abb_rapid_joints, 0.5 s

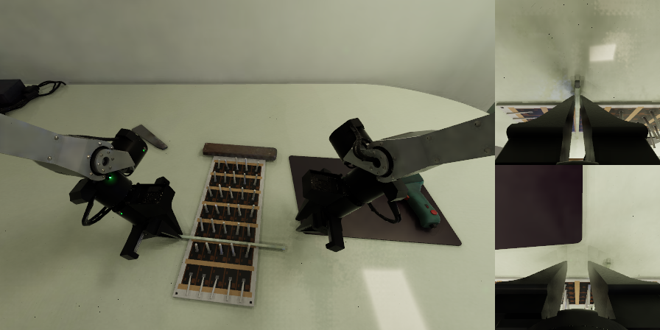R joints 18 104 50 -22 -27 -62, 287 -112 35, 6 49 -87, -99 11 0, 24. L joints -12 107 51 -30 30 83, 271 144 15, -5 -50 -86, 99 -11 0, 5. Camera 30 1 476, 69 -1 -72, 0 -100 1
T_ROB_R: MoveAbsJ [18.5,103.8,50.4,-22.1,-27.1,-61.7], vmax, fine, tool0;
T_ROB_R: g_MoveTo 23.9;
T_ROB_L: MoveAbsJ [-11.6,107.3,50.9,-30.0,29.9,83.1], vmax, fine, tool0;
T_ROB_L: g_MoveTo 5.5;

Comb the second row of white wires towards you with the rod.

T_ROB_R: g_MoveTo 25.2;
T_ROB_L: MoveAbsJ [-12.0,103.0,46.9,-30.1,29.9,82.6], vmax, fine, tool0;
T_ROB_L: g_MoveTo 0.0;
